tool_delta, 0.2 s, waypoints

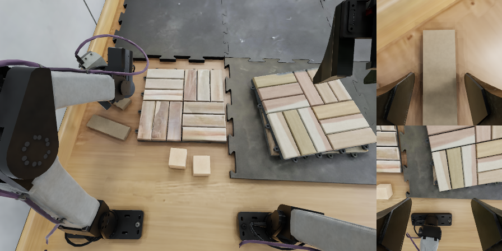R 277 251 205, 0 89 46, 100 0 -1, 87. L -289 534 365, -67 57 47, 58 1 81, 72. Camera 560, -1 92 40, 100 1 0

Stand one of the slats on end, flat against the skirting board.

R500500500 L500500500500500500459
